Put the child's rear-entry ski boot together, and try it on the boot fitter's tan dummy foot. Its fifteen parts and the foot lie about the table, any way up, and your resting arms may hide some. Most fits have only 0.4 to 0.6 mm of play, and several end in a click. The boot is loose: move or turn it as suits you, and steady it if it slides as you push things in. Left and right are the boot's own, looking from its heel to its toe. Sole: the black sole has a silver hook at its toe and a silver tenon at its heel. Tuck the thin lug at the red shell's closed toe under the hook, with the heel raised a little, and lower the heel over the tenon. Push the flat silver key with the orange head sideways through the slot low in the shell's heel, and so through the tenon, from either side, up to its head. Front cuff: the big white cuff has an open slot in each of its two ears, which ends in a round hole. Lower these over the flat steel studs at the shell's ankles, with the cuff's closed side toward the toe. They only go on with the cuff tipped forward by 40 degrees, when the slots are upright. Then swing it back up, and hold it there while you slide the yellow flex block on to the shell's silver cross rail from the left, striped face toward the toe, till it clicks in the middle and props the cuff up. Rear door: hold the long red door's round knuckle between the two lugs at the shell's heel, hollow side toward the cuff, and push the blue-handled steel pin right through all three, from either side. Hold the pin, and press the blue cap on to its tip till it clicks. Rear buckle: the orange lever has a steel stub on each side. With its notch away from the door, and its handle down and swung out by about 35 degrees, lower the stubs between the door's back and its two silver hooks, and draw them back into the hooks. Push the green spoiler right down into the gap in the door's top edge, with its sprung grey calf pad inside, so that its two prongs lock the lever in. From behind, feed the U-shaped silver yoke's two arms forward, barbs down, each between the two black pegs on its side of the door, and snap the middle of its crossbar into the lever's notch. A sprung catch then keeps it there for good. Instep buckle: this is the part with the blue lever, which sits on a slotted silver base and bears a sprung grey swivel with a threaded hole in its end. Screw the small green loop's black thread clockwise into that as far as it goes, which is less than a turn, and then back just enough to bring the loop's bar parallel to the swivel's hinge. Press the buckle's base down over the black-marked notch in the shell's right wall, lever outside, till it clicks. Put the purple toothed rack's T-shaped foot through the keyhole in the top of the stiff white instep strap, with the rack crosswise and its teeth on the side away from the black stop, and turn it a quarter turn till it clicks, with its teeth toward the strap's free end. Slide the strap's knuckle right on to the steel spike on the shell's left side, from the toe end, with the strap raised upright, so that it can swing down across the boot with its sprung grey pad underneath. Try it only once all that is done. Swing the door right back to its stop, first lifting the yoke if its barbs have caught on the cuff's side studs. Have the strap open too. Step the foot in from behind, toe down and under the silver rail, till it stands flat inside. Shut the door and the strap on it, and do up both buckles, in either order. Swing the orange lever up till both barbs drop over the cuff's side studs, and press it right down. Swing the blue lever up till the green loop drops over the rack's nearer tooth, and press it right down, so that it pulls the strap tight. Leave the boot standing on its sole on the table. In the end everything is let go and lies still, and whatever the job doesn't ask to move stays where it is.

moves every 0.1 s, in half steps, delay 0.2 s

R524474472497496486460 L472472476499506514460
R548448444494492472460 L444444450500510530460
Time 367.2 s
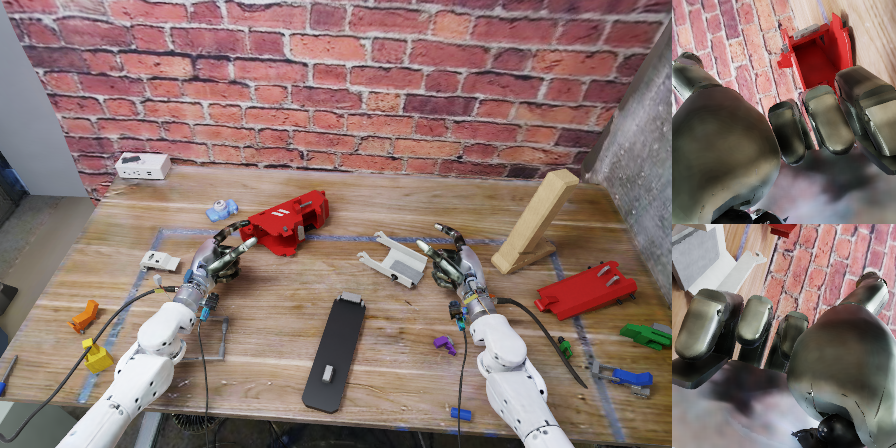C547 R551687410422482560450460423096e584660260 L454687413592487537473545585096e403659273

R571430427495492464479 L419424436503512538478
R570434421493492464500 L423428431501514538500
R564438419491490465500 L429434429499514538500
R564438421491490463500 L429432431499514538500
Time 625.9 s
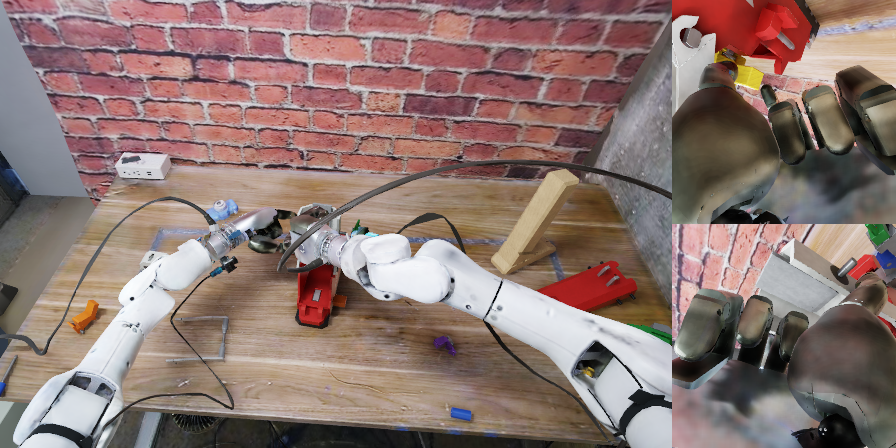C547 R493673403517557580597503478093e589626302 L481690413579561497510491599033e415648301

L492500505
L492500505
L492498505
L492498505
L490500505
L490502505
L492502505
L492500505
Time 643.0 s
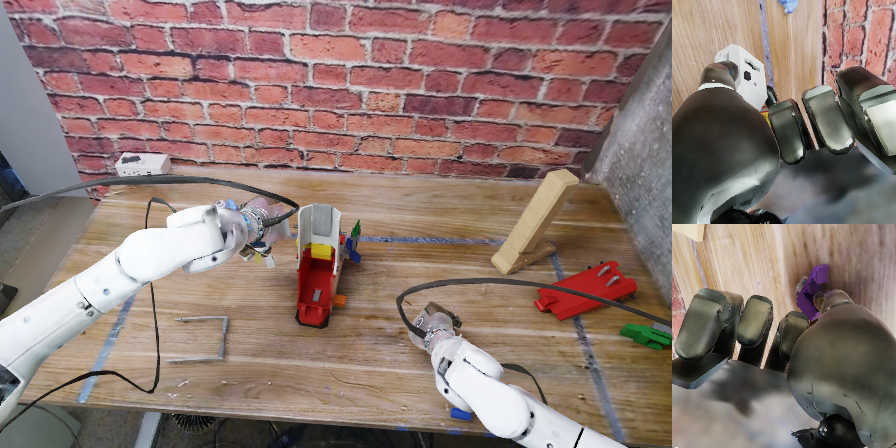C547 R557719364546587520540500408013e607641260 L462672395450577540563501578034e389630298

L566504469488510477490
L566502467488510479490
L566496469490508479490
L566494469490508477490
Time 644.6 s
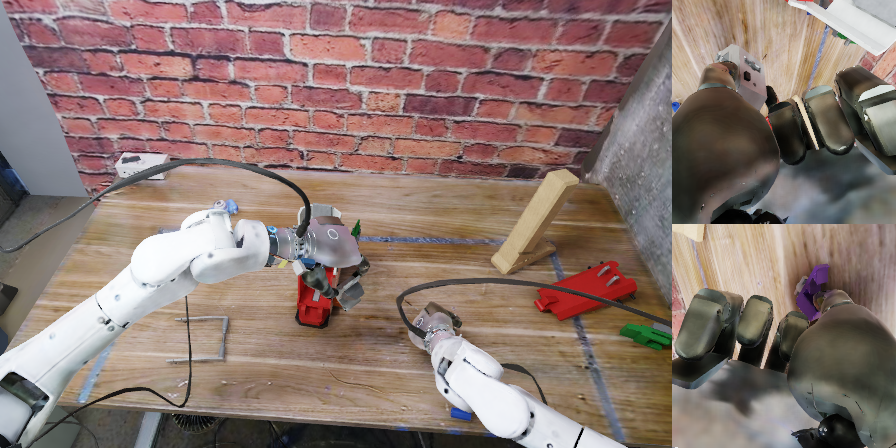C547 R557719364546587520540500408013e607641260 L508665363513599511575483563034e396639297

L546460467488506477490
L548458464486506477490
L542460469488506479490
L540456469488506477490
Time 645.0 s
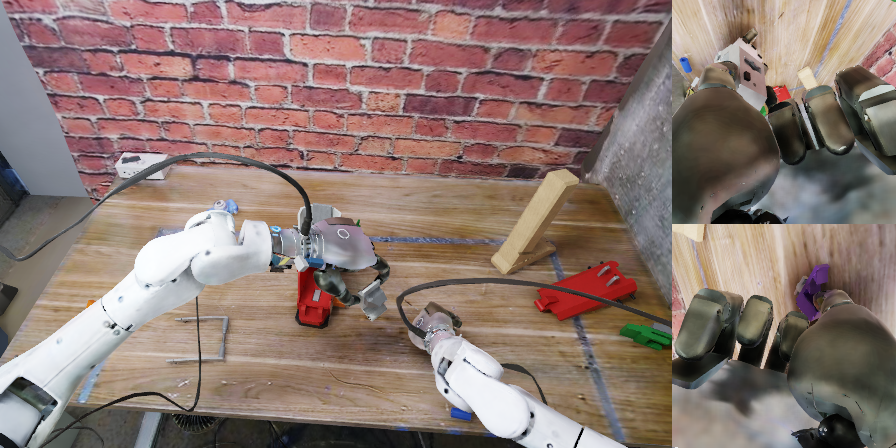C547 R557719364546587520540500408013e607641260 L517658356528596500575478562034e398642296

L540450467486504475490
L534454471486504479490
L532452470486504477490
L532444470486504475490
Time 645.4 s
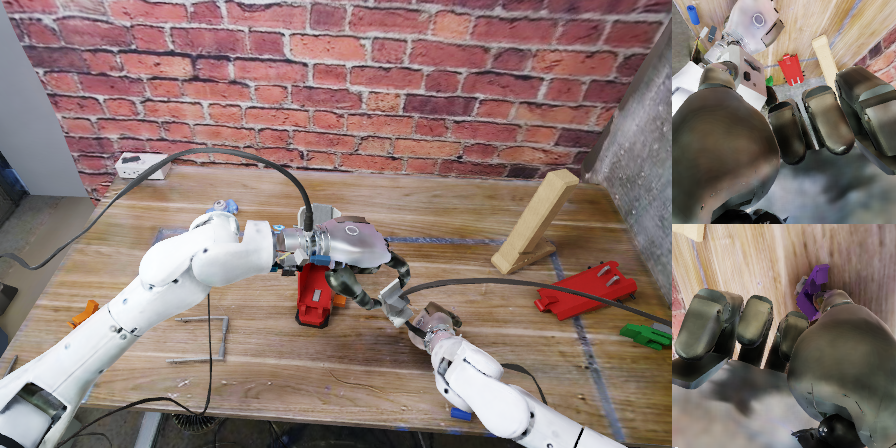C547 R557719364546587520540500408013e607641260 L524649349542590490574472561034e400645295

L528450474486504479490
L526446476486504477490
L526438474484504475490
L521450480486502479490e508508497
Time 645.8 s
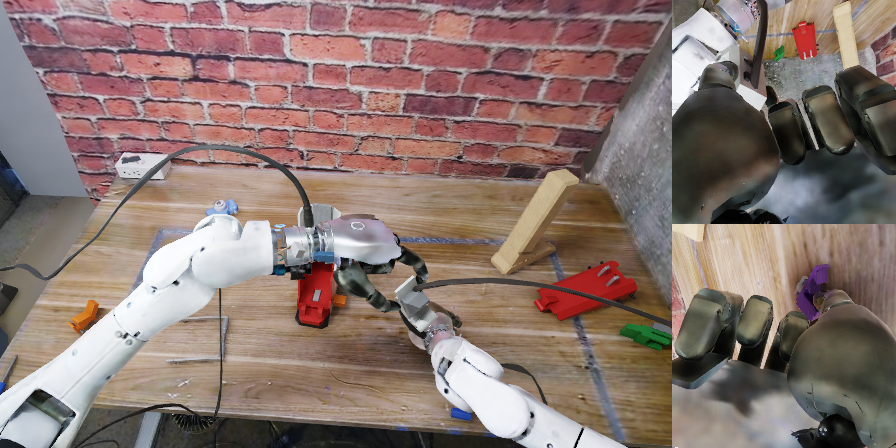C547 R557719364546587520540500408013e607641260 L529640343554582480572468562034e402647294

L517446481486504479490e508508497
L516440477484504475490
L515448483486502479490
L511446485484502479490
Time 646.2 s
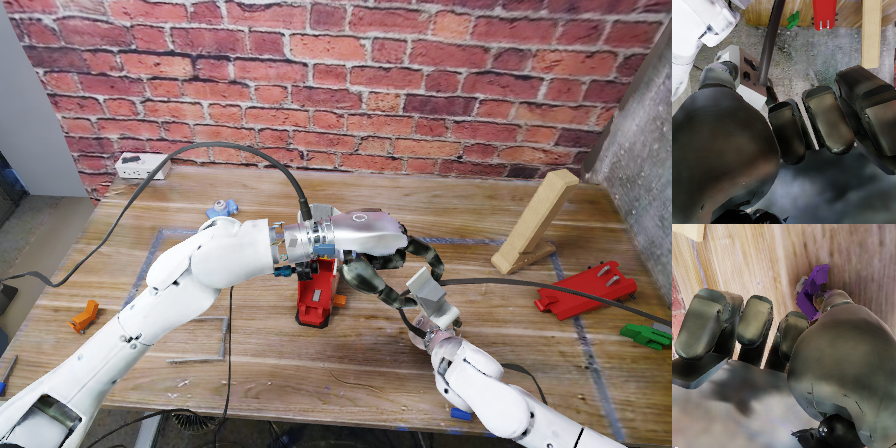C547 R557719364546587520540500408013e607641260 L532629338565570470568464563034e404649293

L509434483482504475490
L507444487486502479490
L505444490484502479490
L503432488480504475490
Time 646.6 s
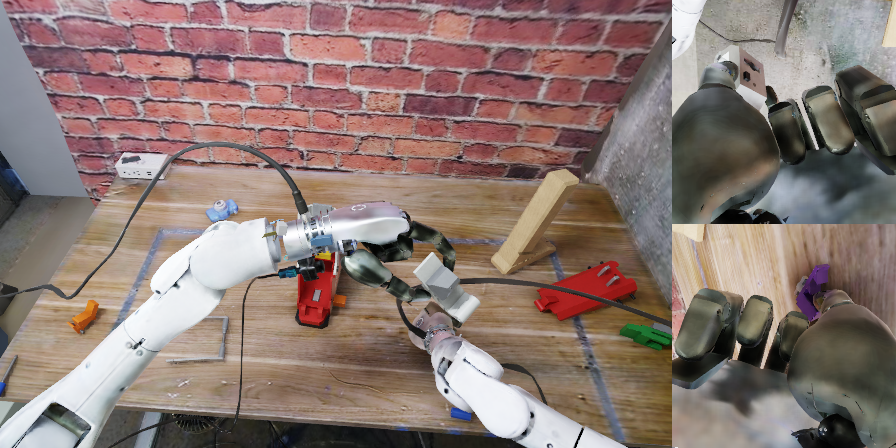C547 R557719364546587520540500408013e607641260 L534618335573556461565461566034e407652291

L501444492487502481490
L498446496487502481490
L494434496480504475490
L496448498485502481490
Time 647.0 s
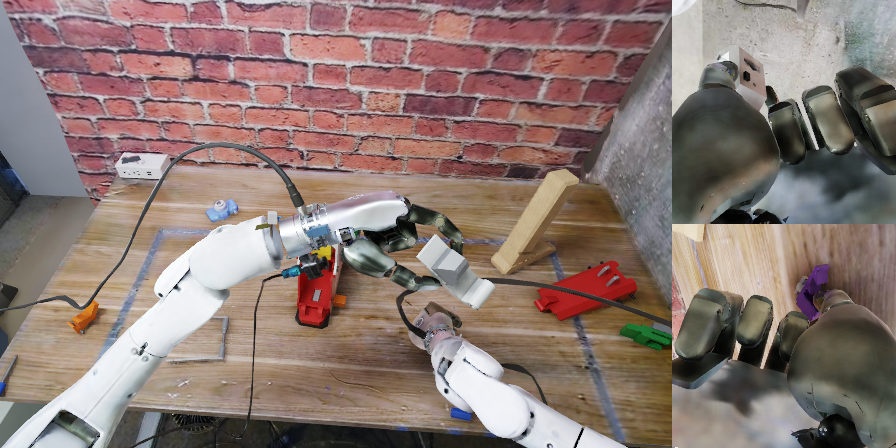C547 R557719364546587520540500408013e607641260 L534606332579538452560460569034e410655290

L492450503483500481490
L486434501478502476490
L490450501485502481490
L486452505485502481490
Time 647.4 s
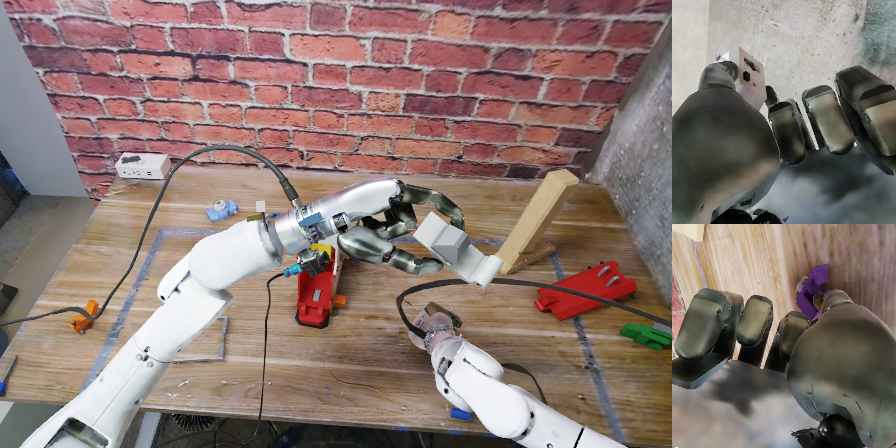C547 R557719364546587520540500408013e607641260 L532595332583519447556461573034e413657288

L481440509478504478490
L485456509485502483490
L487462509487500485490
L483460511483502483490
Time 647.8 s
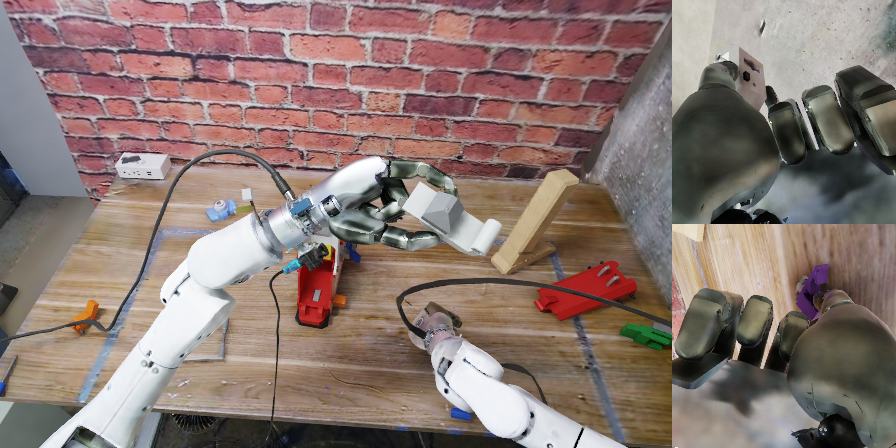C547 R557719364546587520540500408013e607641260 L529586333583503444553464576034e417660286

L481458511483502483490
L489474509489500489490
L490478507491500491490
L489478509491502491490e502500500
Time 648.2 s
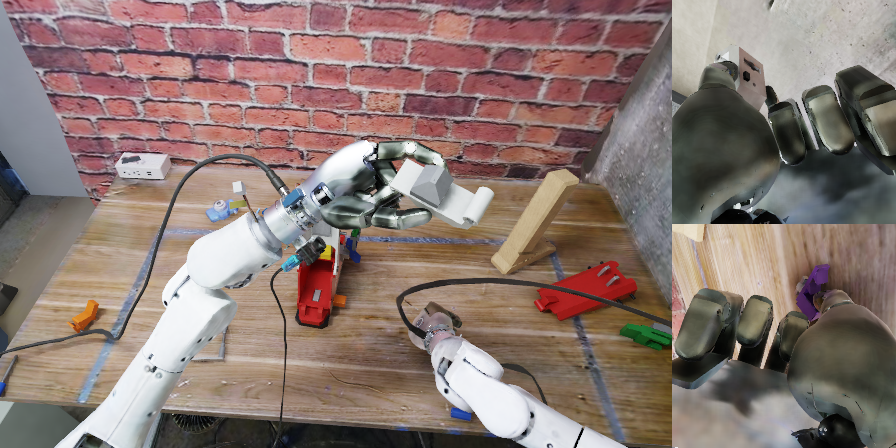C547 R557719364546587520540500408013e607641260 L526580335581489443551466579034e418661284

L489480509491500491490e500500502
L493486509494500494490
L494488504496502496490
L494486504496502494490
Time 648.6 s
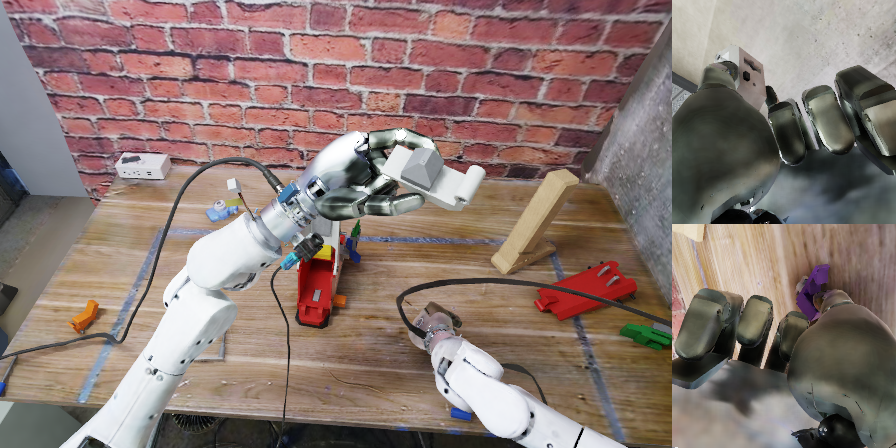C547 R557719364546587520540500408013e607641260 L524577336580482443550468581034e419661284

L492484507494500494490
L493486509494500494490
L496492504
L498494502
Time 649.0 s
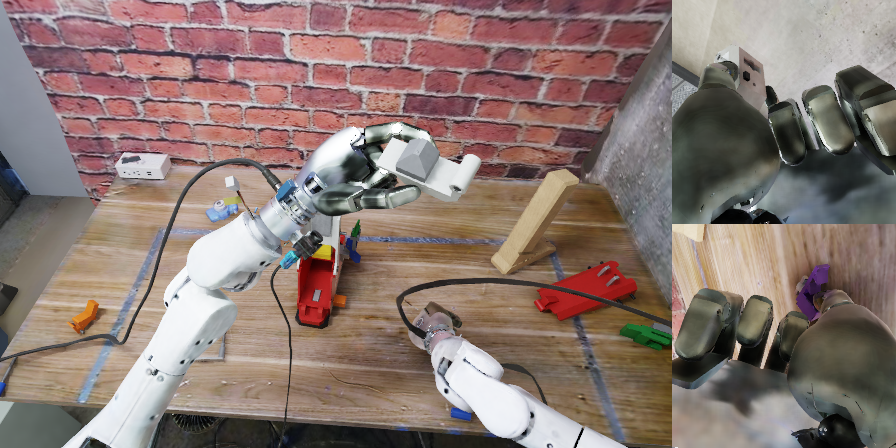C547 R557719364546587520540500408013e607641260 L522575337579478443550470581034e420662284

L500496502
L500496504
L500498502
hold
hold
L500498502
L500498502
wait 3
L485480513487502489490
L468460526476504480490
L460456531470506476490
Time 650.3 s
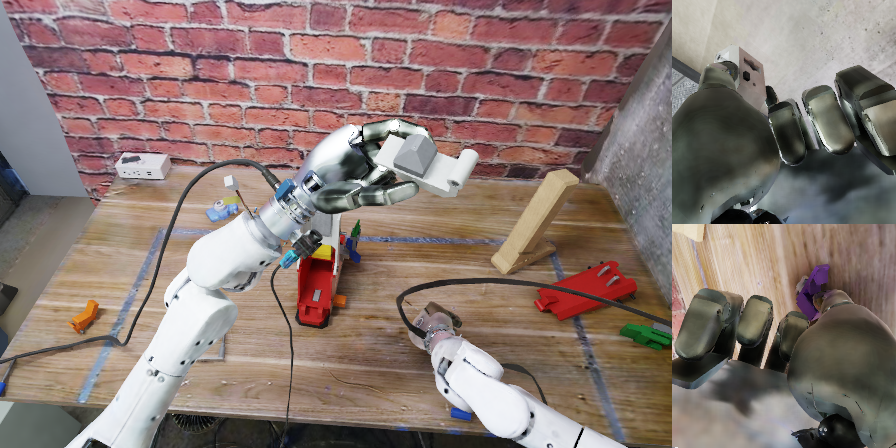C547 R557719364546587520540500408013e607641260 L520571339577470444549472582034e422663283

L458460531470506474490
L458468535470506474490
L459472537470506476490
L459478539470508478490
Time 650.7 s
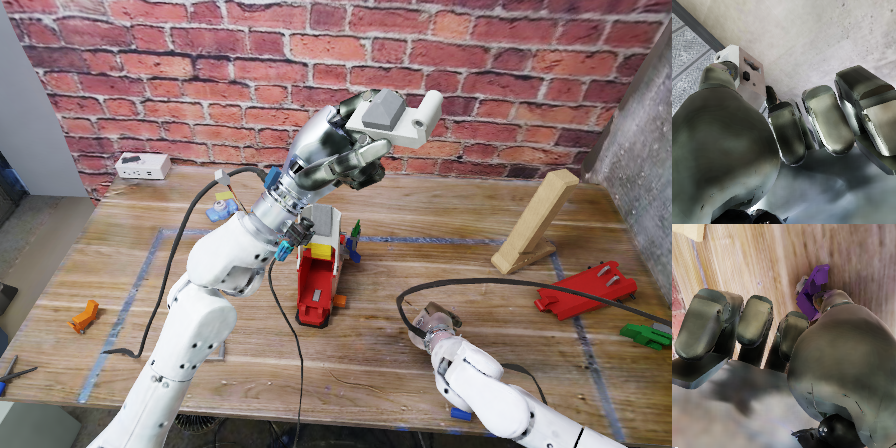C547 R557719364546587520540500408013e607641260 L512564346567445450549481585034e426665280

L457480537470508476490
L459486541468508476490
L461490541468510478490
L463496541470510478490
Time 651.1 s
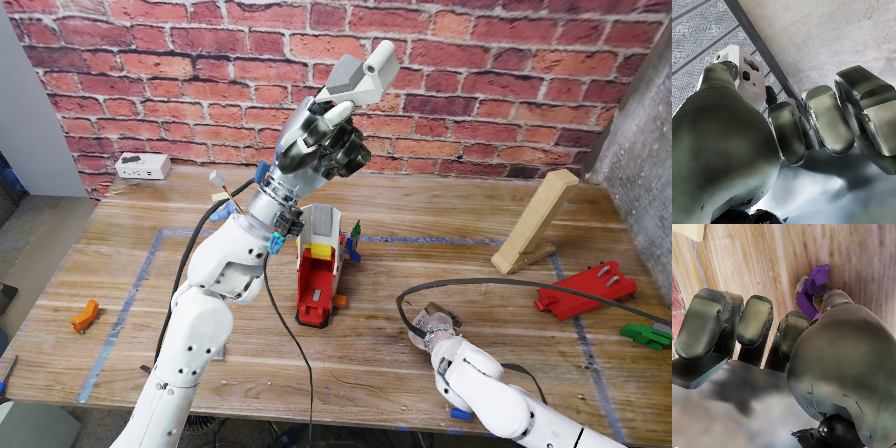C547 R557719364546587520540500408013e607641260 L505560354555427459551491585034e430666277

L461500541470510478490
L465506541468510478490
L467510541468510480490
L471514538470512480490
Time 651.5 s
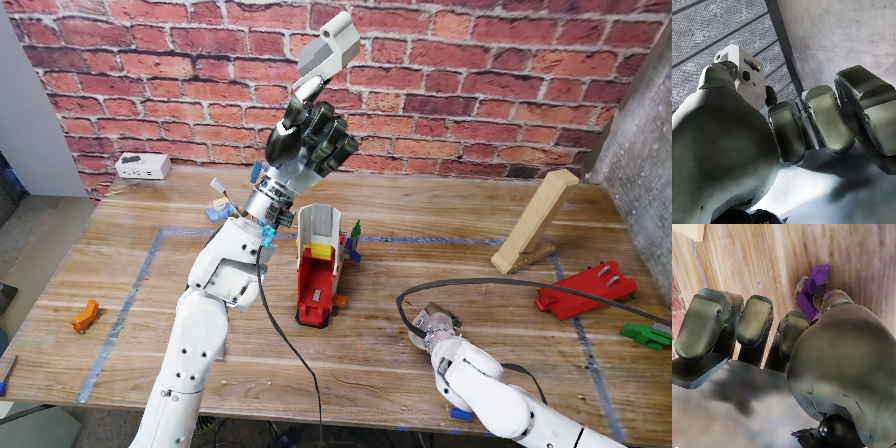C547 R557719364546587520540500408013e607641260 L497560363541413474557501582034e435668274

L471516538470514480490
L475522538468514480490
L479524536468514480490
L482526531470516480490
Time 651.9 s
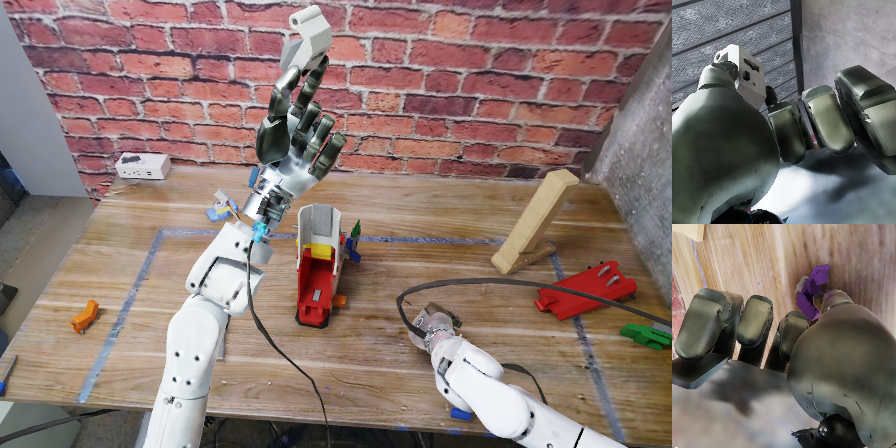C547 R557719364546587520540500408012e607641260 L492564371526404491565511575034e440668271

L484528529472516480490
L486532527473518482490
L492534527471518482490
L494536525471518482490
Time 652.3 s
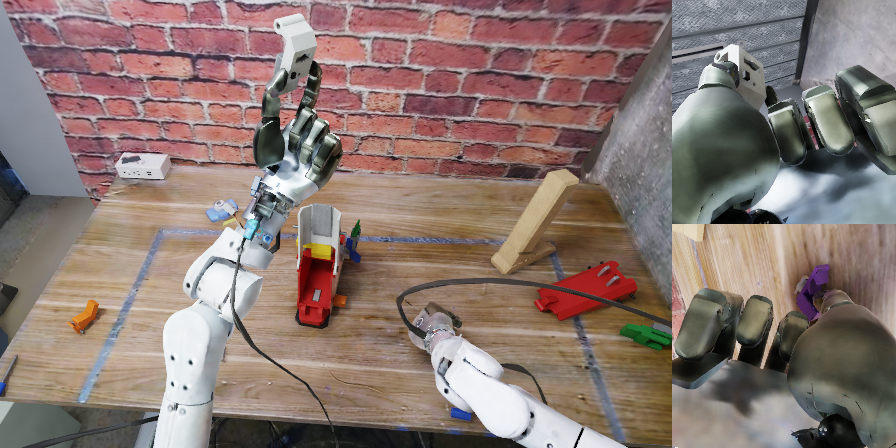C547 R557719364546587520540500408012e607641260 L488570378511401512577516562034e444669268

L497534518472520480490e503502488
L499532514474520480490e497504488
L505534512475520482490
L508532505475524482490
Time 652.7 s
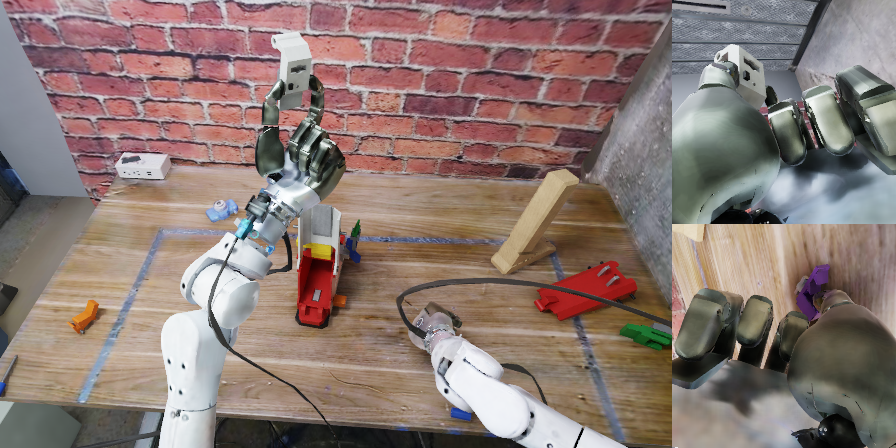C547 R557719364546587520540500408012e607641260 L488576382501404528586515549034e446669266

L508530501477524482490
R502470498 L504522500481520483490
R504440496500498500491 L506518498483516487490e489504493
R506418502502494500491 L506514496485514487490e483504493
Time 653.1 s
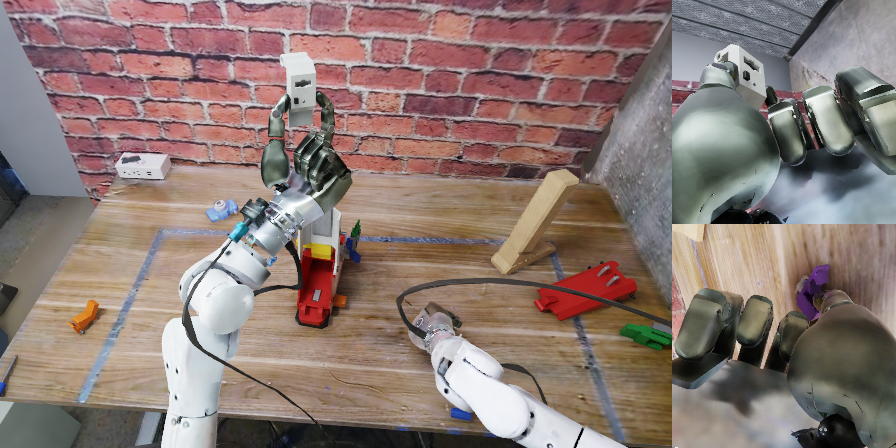C547 R557718363546587519540499408012e608640260 L490583383496410544594511532034e446670264

R507438508 L508510493493510492490
R512440501502494502491 L510512493493512492490
R513434489500490504491 L510514493489516489490
R519416491502486502491 L510518493487516489490
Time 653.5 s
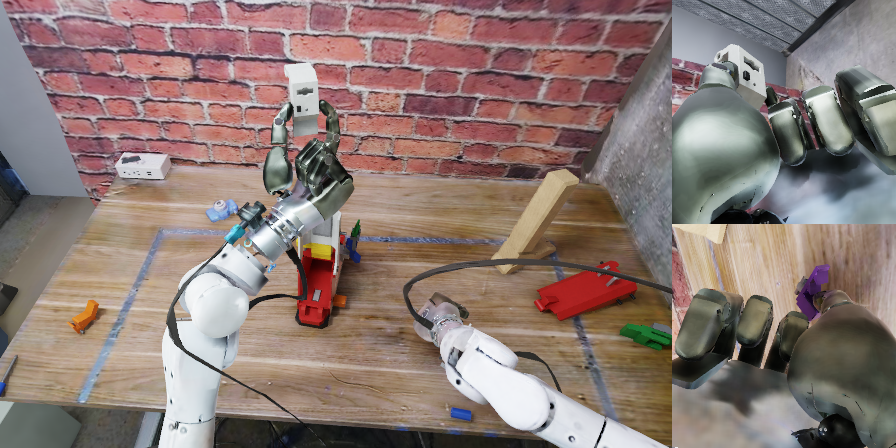C547 R558707361543588519543499410012e613632259 L491585382493414551597506523034e445670262

R518442497502490500491 L506512496491510493490
R504442500502488500491 L510528499496508494490e481504493
R488434495500484504491e515456489 L518546503498510494490e473504492
R482416499502482506491e515450487 L529568506496512498490
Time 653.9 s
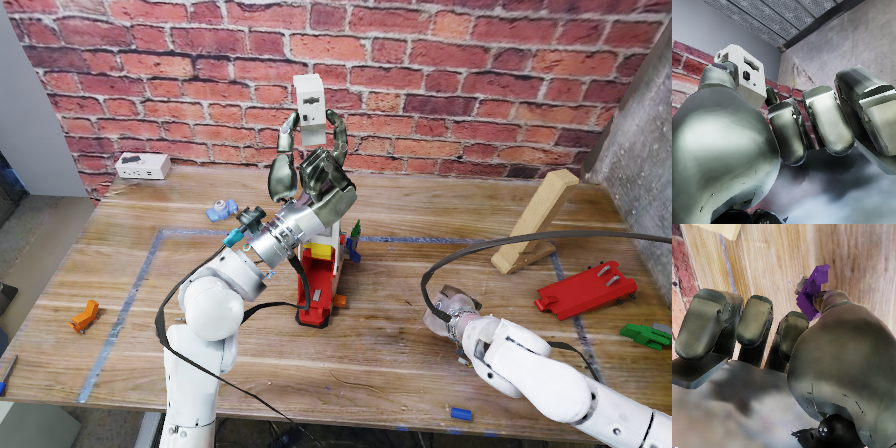C547 R559694358539589522552499414012e619620256 L493589382492418557599500513034e444671261

R492444503502490502491 L520548505496508498490
R484450501500488502491 L518550505500504502490
R468446496498484504491 L522558502506504504490
R462424505502480504491 L527580506504504506490
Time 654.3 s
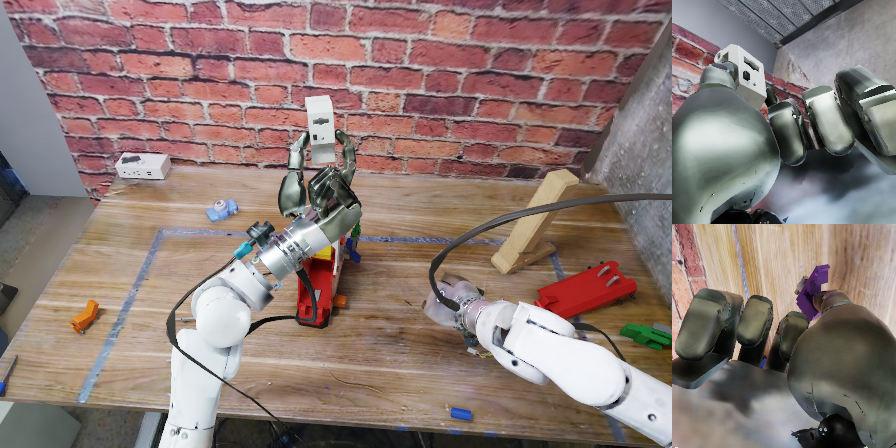C547 R555684357533591524559499420012e620614255 L497599383494418557600499508034e441671260

R477444508502486504491e498506502 L518558505
R477444510502488504491e494520504 L516556499502504504490
R464446501498486506491 L516560493504506504490
R454434501499482508491 L520580495502506506490
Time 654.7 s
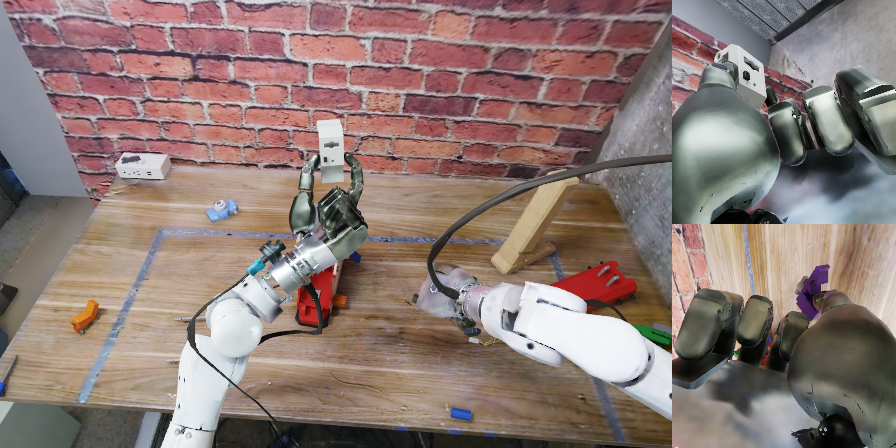C547 R550675357530592526567500425012e621612257 L500608383497417555600501507034e438671259

R471446510502488506491 L514556495
R473444512502488504491e488532523 L511556491500506504490
R464440503500484506491e484538531 L509560485502508502490
R450426506501480510491 L511578485500508504490
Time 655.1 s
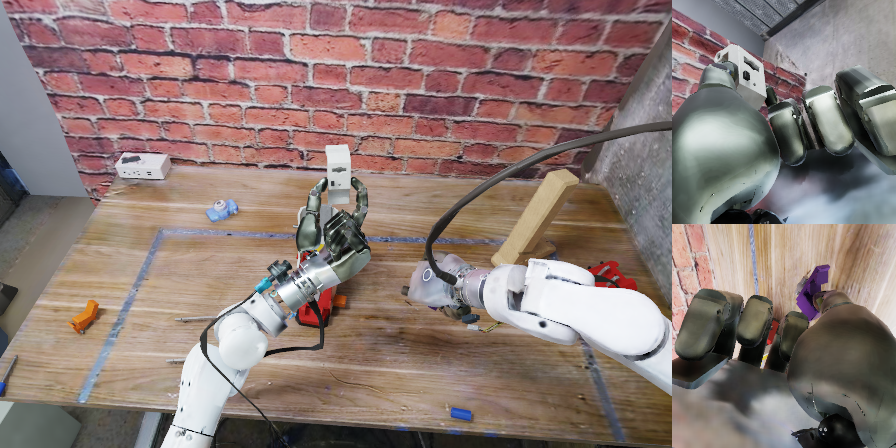C547 R544666356524593526574500433012e620614260 L502620382501416554600503503034e435671259

R469446508502488506491 L507554489
R471444510502488506491 L505554486500506502490
R462440503500484506491 L504560478500508500490
R456428505500482506491e482504553 L504578478498508502490
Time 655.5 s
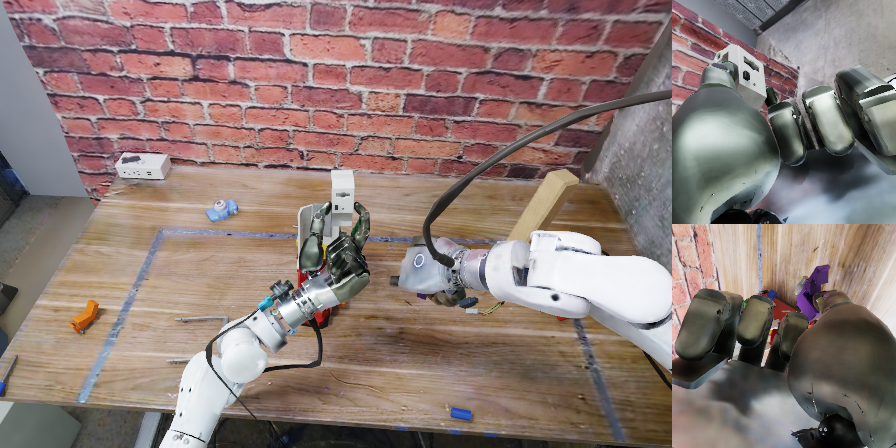C547 R536655355516595527581503442012e617618267 L503633379505415553600505499034e432671259

R471448508502488504491e485504541 L503552486498506500490
R465448509502486506491 L502526494
R458444503498482506491 L500504498
R448430506499480508491
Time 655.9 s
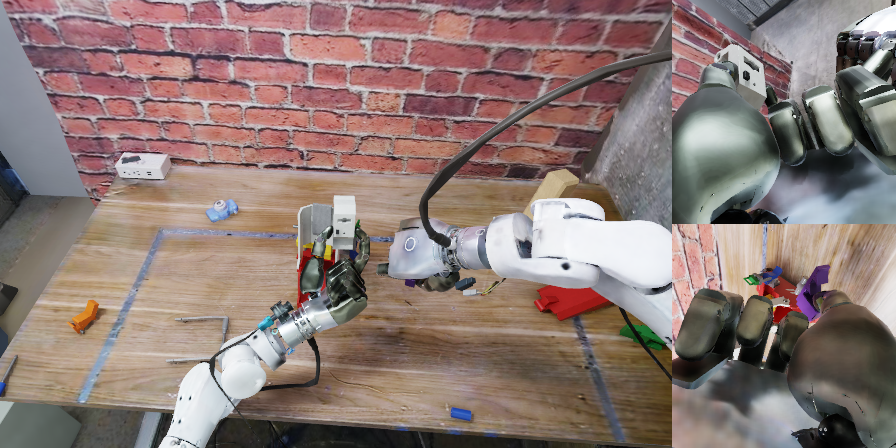C547 R529645355510596527587505451012e614617275 L504642376507416554600505495034e431671259

R467448510502486506491
R457462517502484506491 L500496498
R441468522498480506491 L500496498
R432464523497478508491e461480569
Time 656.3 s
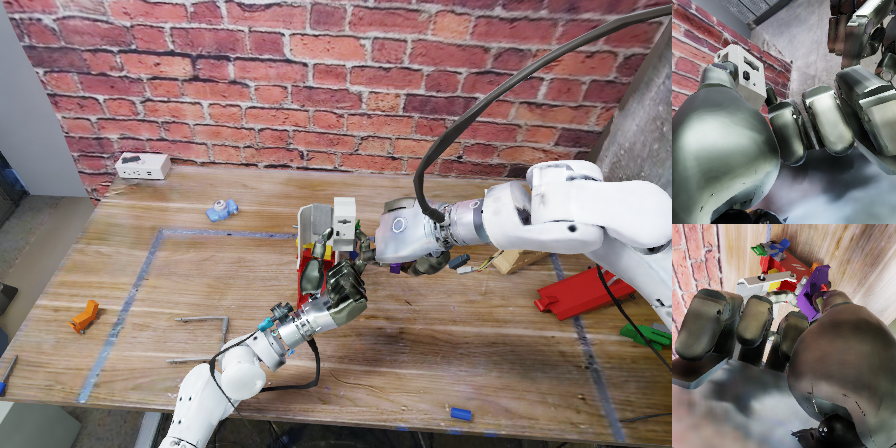C547 R523638356504596527591508459012e611616283 L504642376507416554600505495034e431671259

R451470518498484506491e475478546
R461480519500488504491
R461488519500488504491
R459492517500488506491
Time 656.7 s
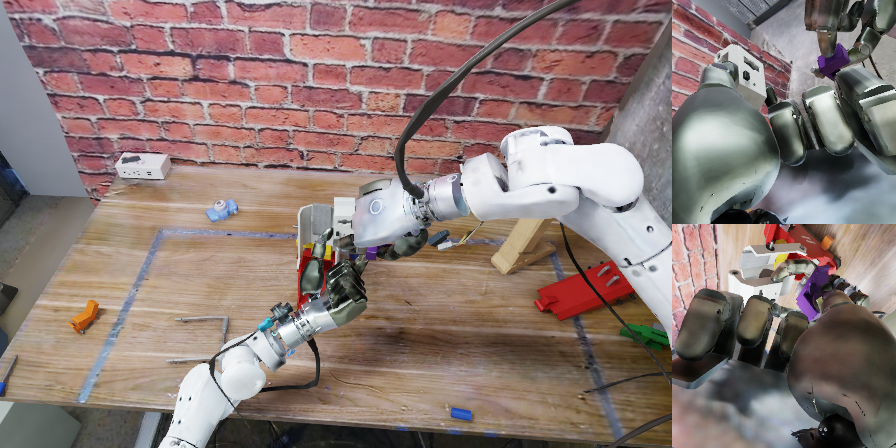C547 R513634360497597525595511470012e605614293 L504642376507416554600505495034e430671259

R467492514500490504491
R473494512498492502491
R477492510500494502491
R480492507500494502491
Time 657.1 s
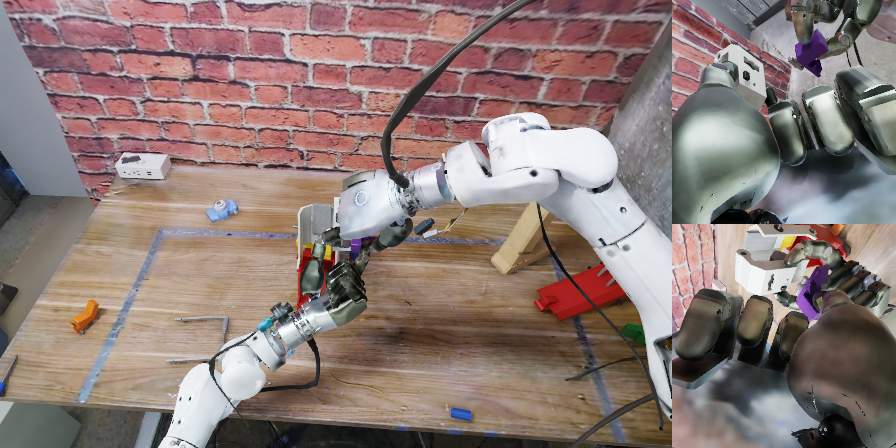C547 R508634362494597524596512475012e601614298 L504642376507416554600505495034e430671259

R482494507500494502491
R482494507500494502491
R480494507500494502491
R486494505
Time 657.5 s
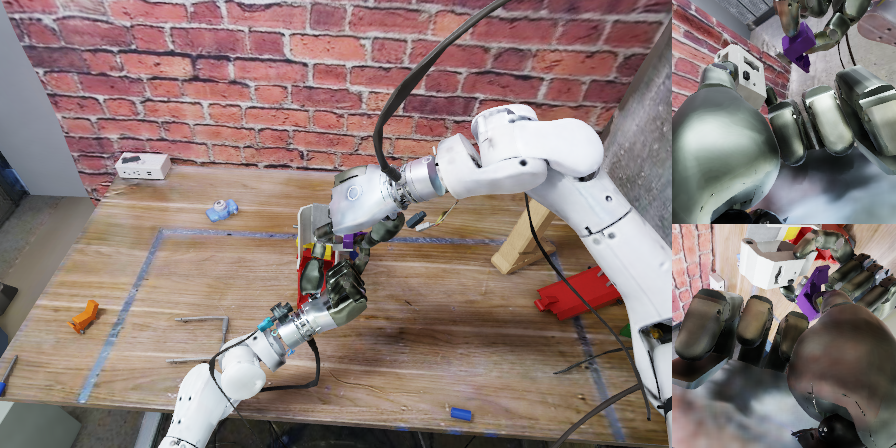C547 R505633364492597523597513478012e598613300 L504642376507416554600505495034e430671259

R490494503
R494496500
R496496500
R496496500
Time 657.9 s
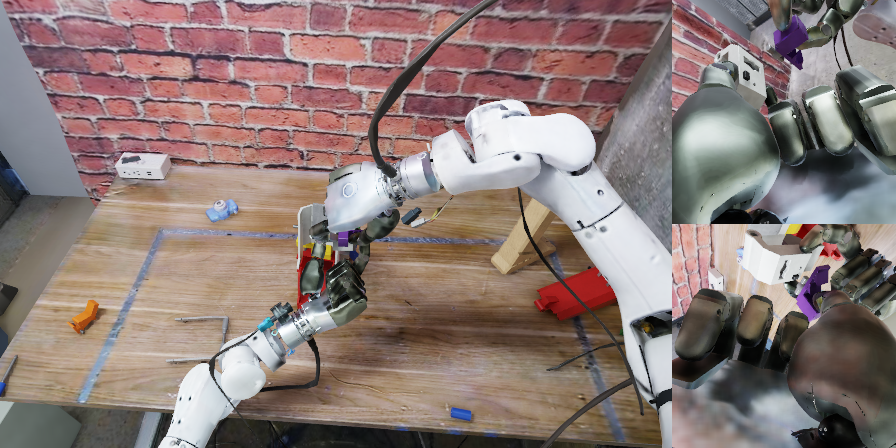C547 R504633364491597523597513480012e597613302 L504642376507416554600505495034e430671259

R496496500
R496496500
R496496500
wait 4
R501504508500498504491
R501508514503496508491
R503508516501496508491
